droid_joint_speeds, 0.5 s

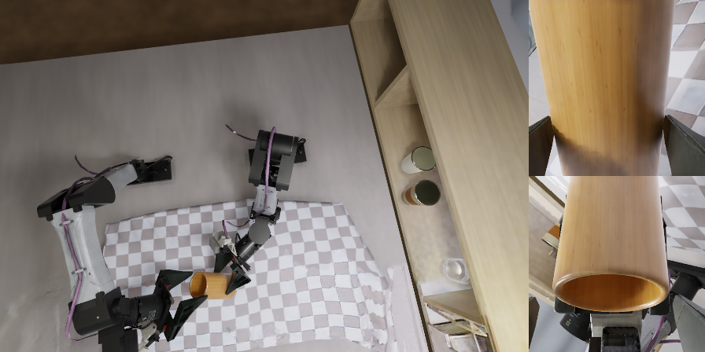R joints 11 118 111 -68 -42 58, 391 -38 164, 7 69 -72, -64 -52 -57, 87. L joints -20 106 33 76 34 32, 393 23 96, 59 -81 4, -66 -51 -55, 71. Camera 284 163 907, -22 3 -97, 13 99 0

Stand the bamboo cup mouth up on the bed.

[0.06, 0.02, -0.08, 0.13, 0.01, 0.07, 0.00, 0.00, 0.00, 0.00, 0.00, 0.00, 0.00, 0.66]
